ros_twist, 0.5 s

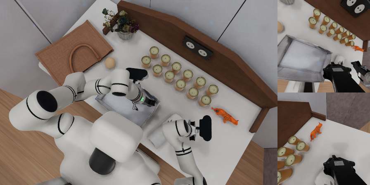R 313 -224 66, 27 -31 -91, -84 -55 -6, 0. L 276 28 145, 18 -28 -94, 33 -89 33, 0. Camera 76 -66 1118, 22 17 -96, 59 -81 -1

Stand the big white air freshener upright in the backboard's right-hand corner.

right_twist: {linear: {x: -0.042, y: 0.040, z: -0.003}, angular: {x: 0.47, y: -0.02, z: -0.54}}
right_gripper: {position: 0.000}
left_twist: {linear: {x: 0.015, y: -0.074, z: -0.043}, angular: {x: -0.12, y: 0.12, z: 0.68}}
left_gripper: {position: 0.000}
